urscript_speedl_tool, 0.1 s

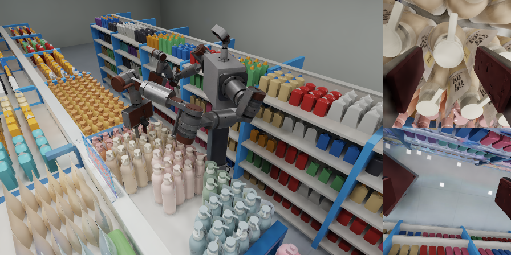R -300 833 1708, -28 96 -9, -76 -16 63, 84. L -250 680 943, 1 100 0, -59 0 -81, 42. Base. Camera 932, 0 56 83, 100 0 0

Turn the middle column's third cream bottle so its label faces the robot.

speedl(in_tool([0.000, 0.000, 0.000, 0.00, 0.00, 0.00]), a=5) # right
rq_move(0) # right
speedl(in_tool([-0.016, -0.002, 0.084, 0.00, 0.01, 0.03]), a=5) # left
rq_move(127) # left
set_base([0.000, 0.000, 0.00])
